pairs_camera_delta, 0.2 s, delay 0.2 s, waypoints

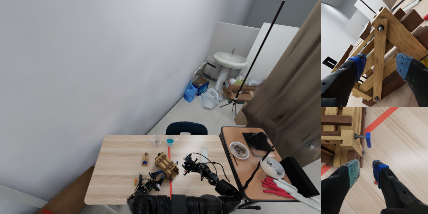R 181 452 1064, -53 17 83, 68 -49 54, 16. L 16 531 1075, 77 -51 39, 46 86 23, 40. Camera 1221, 1 -71 -71

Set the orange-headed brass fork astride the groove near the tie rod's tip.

R: position x=+12 y=-8 z=+2 rotation rx=+0.8 ry=+1.6 rz=+0.0 grip=-1 | L: position x=-12 y=+4 z=-10 rotation rx=+0.7 ry=-0.1 rz=+0.1 grip=+1
